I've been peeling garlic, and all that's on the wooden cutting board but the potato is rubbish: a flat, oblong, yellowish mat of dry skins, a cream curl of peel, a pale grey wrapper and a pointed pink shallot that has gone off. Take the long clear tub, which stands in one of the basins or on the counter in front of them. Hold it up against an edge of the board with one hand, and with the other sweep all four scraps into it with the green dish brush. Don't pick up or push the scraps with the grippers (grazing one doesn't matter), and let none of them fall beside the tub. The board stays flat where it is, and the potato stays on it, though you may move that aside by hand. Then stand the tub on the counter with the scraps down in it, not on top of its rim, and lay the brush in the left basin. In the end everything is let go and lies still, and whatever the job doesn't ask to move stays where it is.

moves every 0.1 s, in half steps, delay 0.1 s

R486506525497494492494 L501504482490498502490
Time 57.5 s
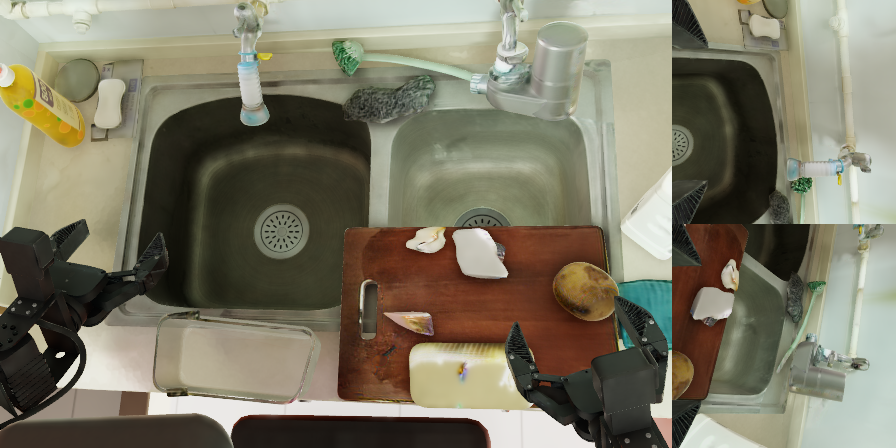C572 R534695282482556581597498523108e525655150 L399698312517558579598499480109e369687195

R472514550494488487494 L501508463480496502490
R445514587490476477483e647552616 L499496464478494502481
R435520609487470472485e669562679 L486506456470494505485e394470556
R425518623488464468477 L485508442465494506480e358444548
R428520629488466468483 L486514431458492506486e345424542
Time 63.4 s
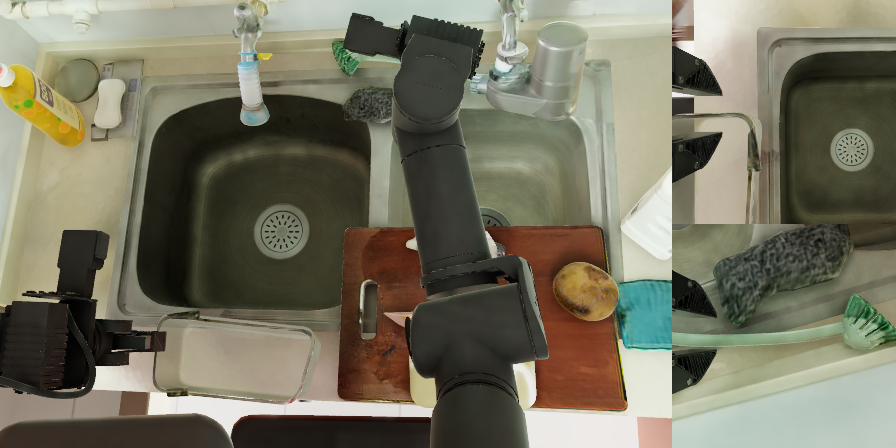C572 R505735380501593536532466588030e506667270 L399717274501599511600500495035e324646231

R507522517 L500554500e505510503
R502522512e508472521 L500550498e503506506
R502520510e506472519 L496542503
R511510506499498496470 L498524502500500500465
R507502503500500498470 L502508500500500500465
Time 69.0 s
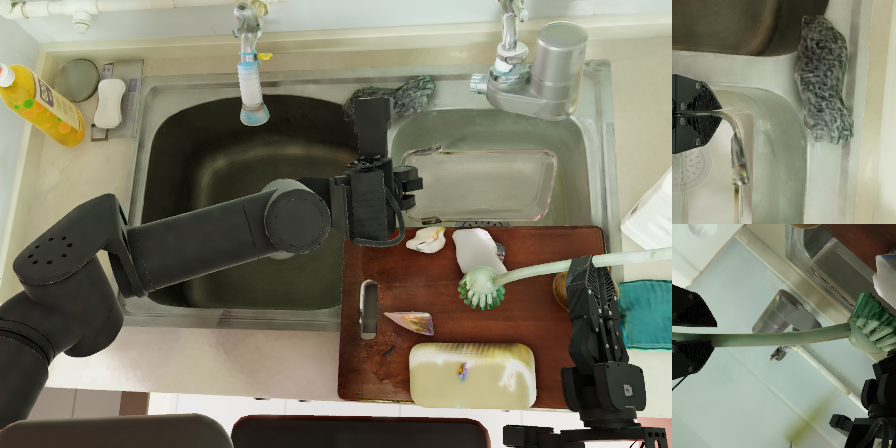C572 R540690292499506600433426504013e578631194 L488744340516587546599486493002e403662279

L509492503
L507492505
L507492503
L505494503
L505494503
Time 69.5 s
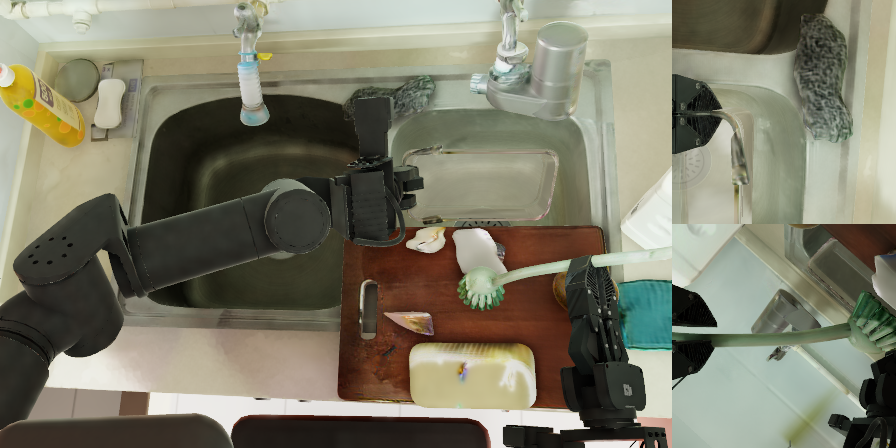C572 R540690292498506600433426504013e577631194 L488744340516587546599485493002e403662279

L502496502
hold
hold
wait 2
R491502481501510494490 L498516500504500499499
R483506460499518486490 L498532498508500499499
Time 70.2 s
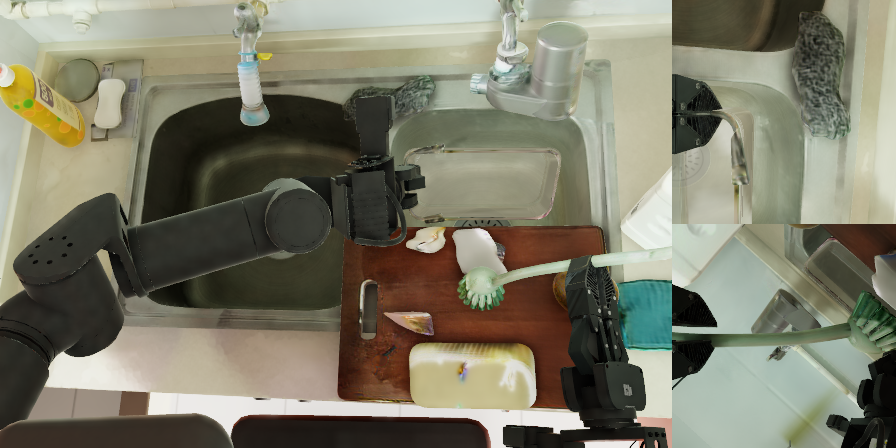C572 R539689291500506600431428504013e575634190 L489743342518586548598484493002e403663278

R485534462498518490490 L495542483502500502499
R490550477499516492490e436570416 L493540473494500503499
R497548492499510496490e450556446 L499524474492502501499
R502536502 L499518474488502500499
R503518526 L499512482492500499499
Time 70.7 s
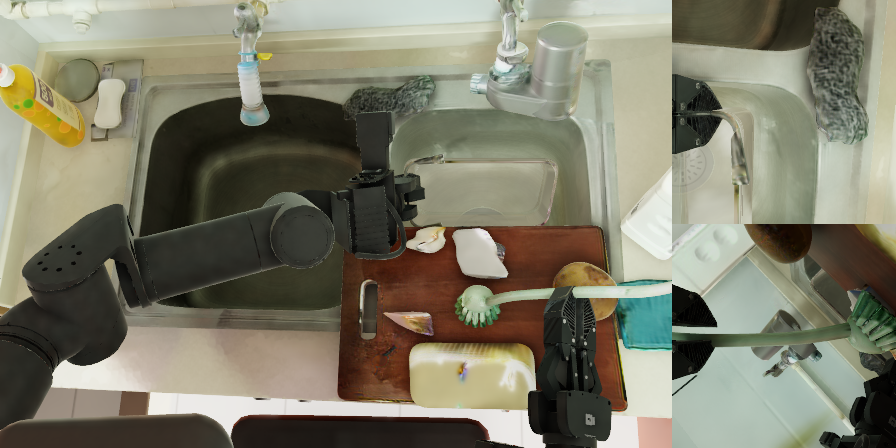C572 R537699286511507599427432512013e565646176 L489749337518587545598484492002e403665277

R502510544 L497506494
R504502568 L496506499
R507500582502502498490 L497506496
R510496588 L499504496
R509496586 L498504498
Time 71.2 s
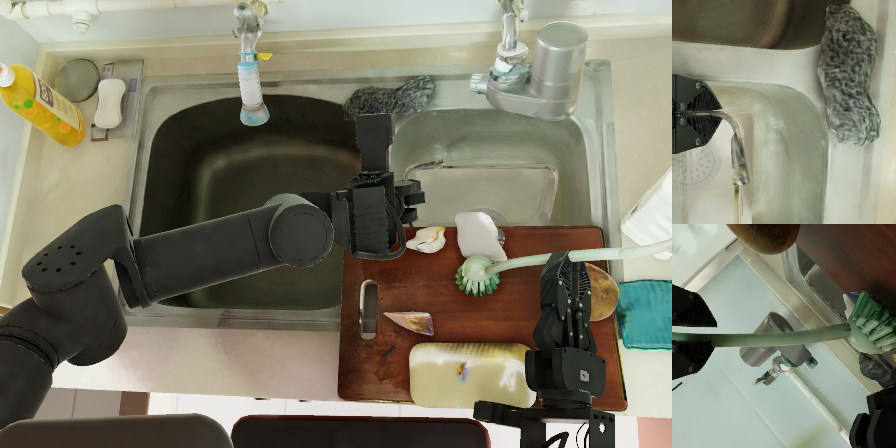C572 R537702299511508599427433514013e564652180 L489750336518588544598484493002e403665277

R508496568502504500490
R505494550
R500496524
R499498508
hold
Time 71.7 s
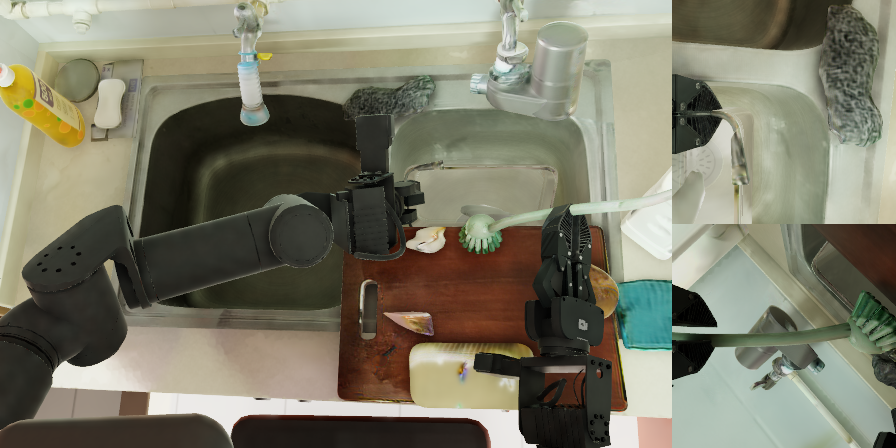C572 R539702311513507599427433514013e563658185 L489750336518588544598484493002e403665276

hold
R493476497
R485450495500500502490
R445450477503498508490
R413470459502498510490
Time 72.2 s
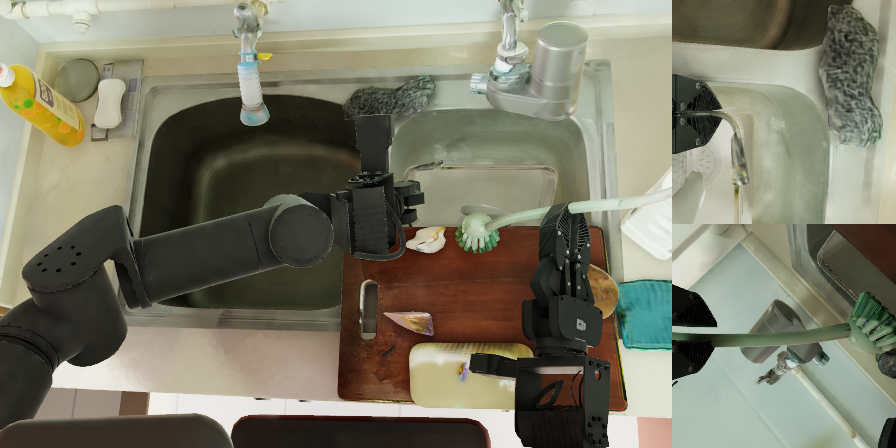C572 R536696310513506599427433514013e564657185 L489750336518588544598484493002e403665276

R395496446499498514490
R393506446499498514490
R418528462498500513490
R443544478500500510490
R475546496
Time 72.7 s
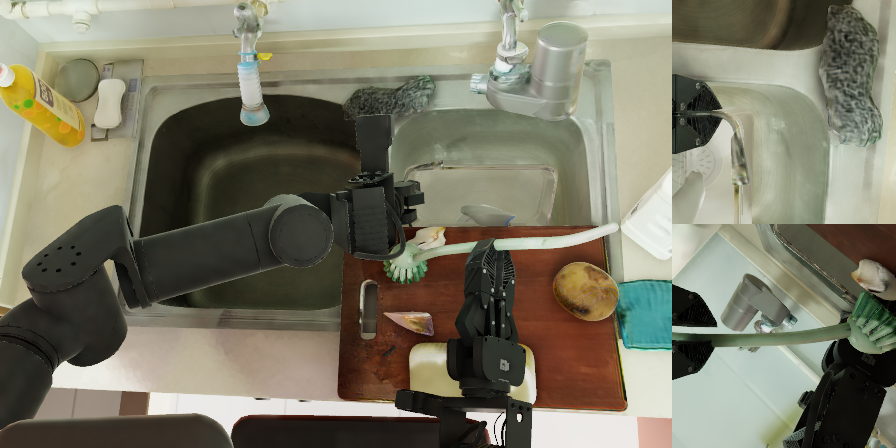C572 R514697299511507599434426513013e553664176 L489750336518588544598484493002e403665276

R493542505
R517524525
R526510542
R540496550502502498490
R549494546
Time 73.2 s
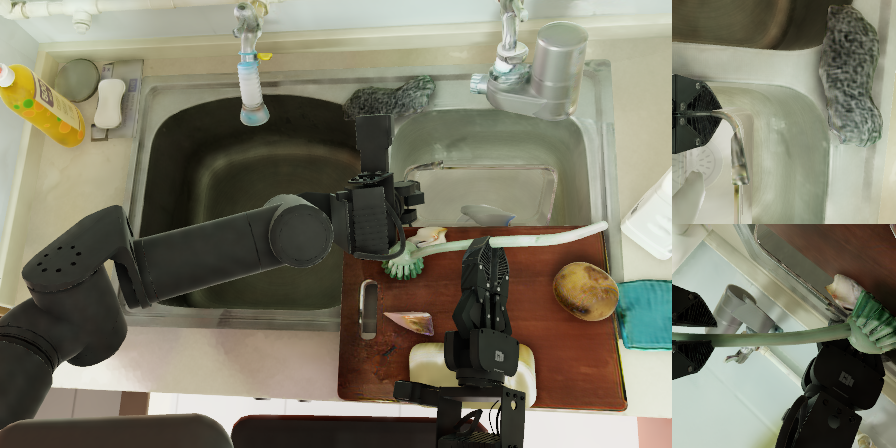C572 R516705305512508599435425514013e551669179 L489750336518588544598484493002e403665276

R554498541
R556498539
R551496533
R543494527
R523496516
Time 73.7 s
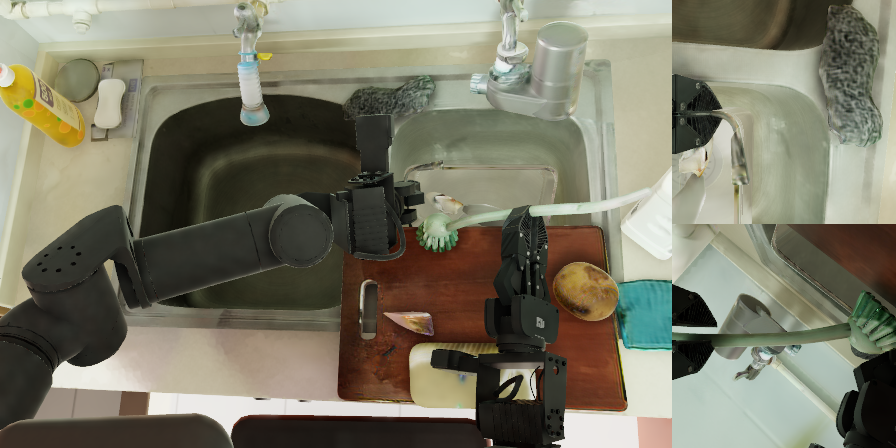C572 R528705313512508599435425514013e556667185 L489750336518588544598484493002e403665276

R509496506
hold
hold
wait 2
R490482479
R480466457
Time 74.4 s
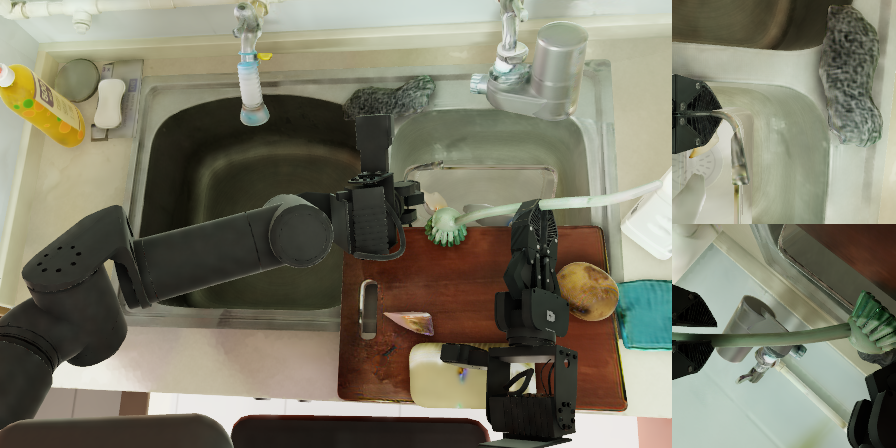C572 R530704314512507599434426514013e557665185 L489750336518588544598484493002e403665276

R466454425
R458450406498498502490
R450470391
R446490384496496503490
R446504380497498505490
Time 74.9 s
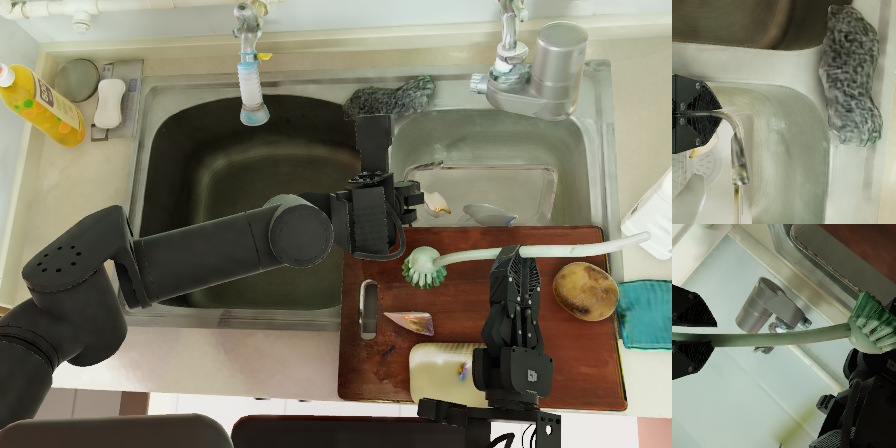C572 R519693291510506599434426511013e557656173 L489750336518588544598484493002e403665276

R446502382
R460524404
R473544428494500503490
R488548468
R499546492
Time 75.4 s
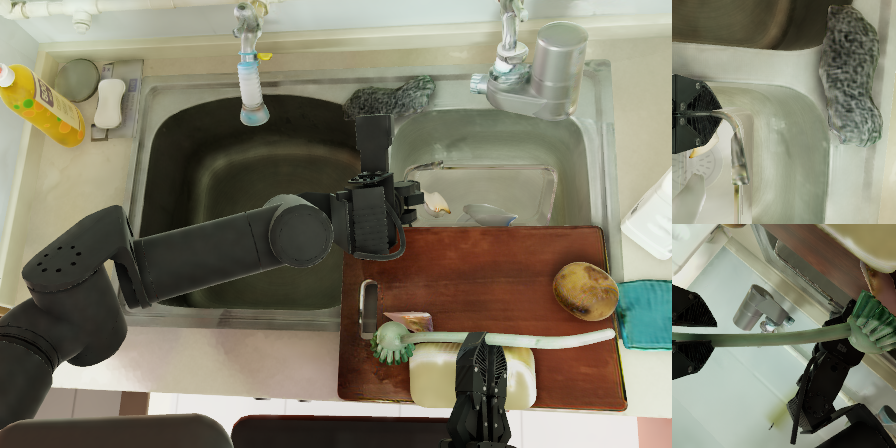C572 R510697272509507599435425511013e551653163 L489750336518588544598484493002e403665276

R516526523
R528510542
R534500555
R537496558502500498490
R537496558
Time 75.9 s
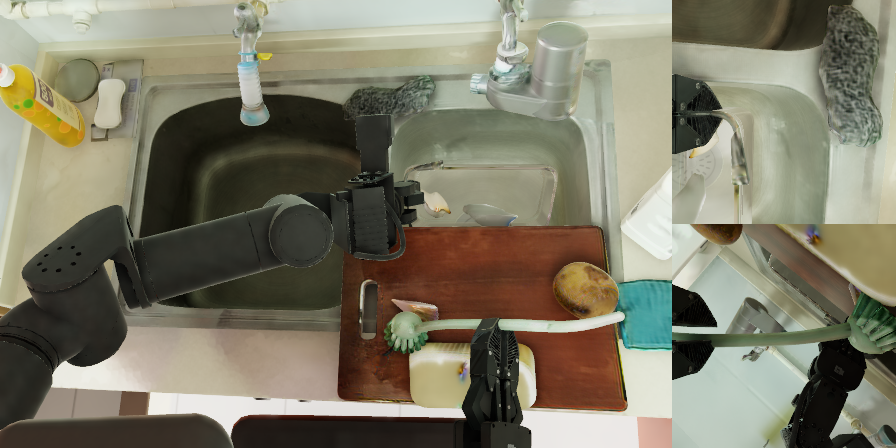C572 R516703279510508599435425513013e553656167 L489750336518588544598484493002e403665276

R539496558
R539496558502502500490
R539494558
R536496550
R532496543
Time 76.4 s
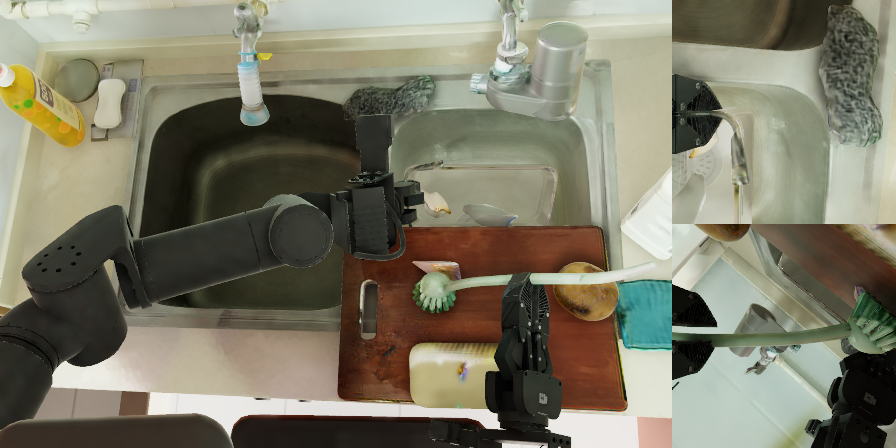C572 R526704292511508599435425514013e559657176 L489750336518588544598484493002e403665276

R516498523
R506496509
hold
hold
hold
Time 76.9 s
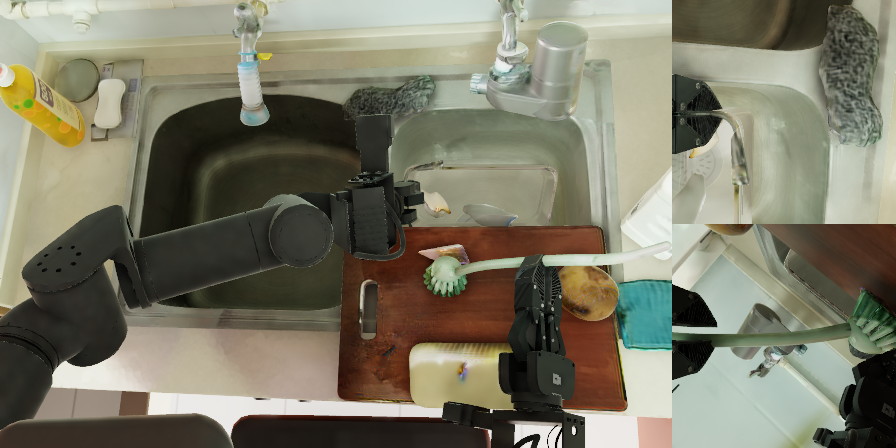C572 R529704296511508599435425513013e561657179 L489750336518588544598484493002e403665276

R487494508501500492490
R477488516499500484490
R478488522501502484490
R485488527502502487490
R500496535501502494490
R512498543
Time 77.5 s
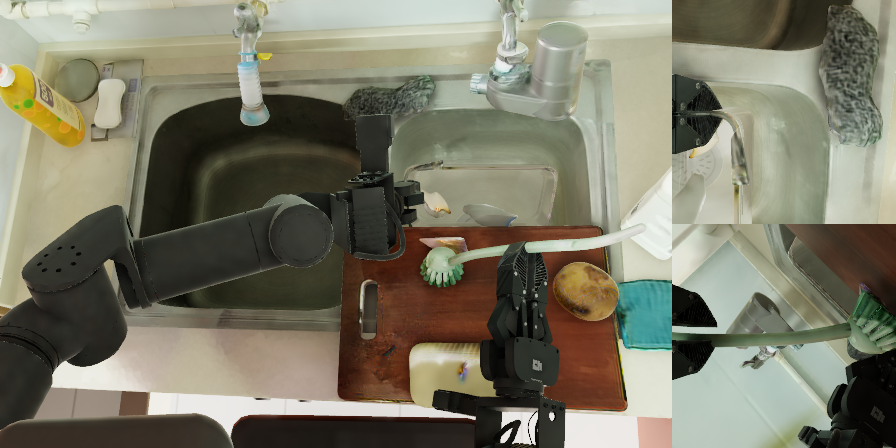C572 R525702301512507599427433513013e559661180 L489750336518588544598484493002e403665276

R527500548
R536498552
R533498549502502498490
R526498544
R513500524
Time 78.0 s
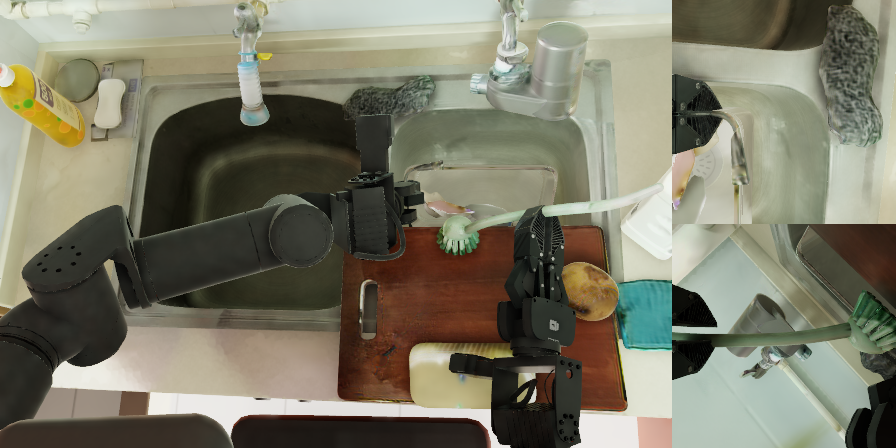C572 R532702313513507599427433514013e560663186 L488750336518588544598484493002e403665276

R506496509
hold
hold
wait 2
R498490476
R498480454
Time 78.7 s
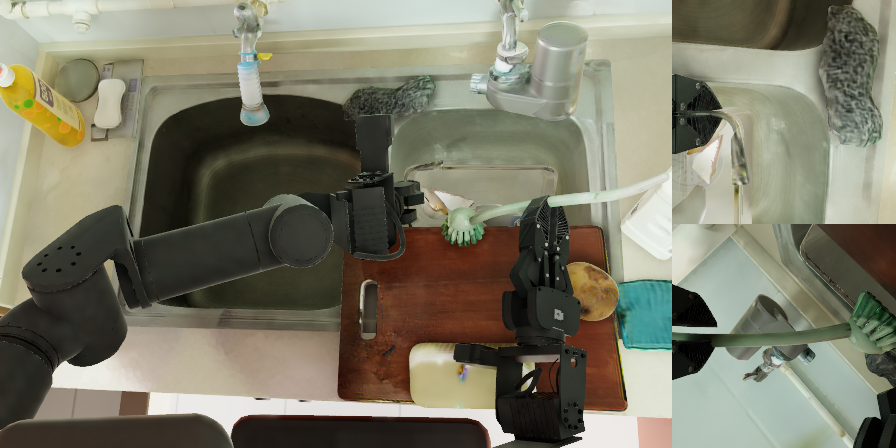C572 R532701313513506599426434514013e562661186 L488750336518588544598484493002e403665276

R497468419496498501490
R498460399
R493472385494496501490
R495488381492498501490
R496494379494498501490
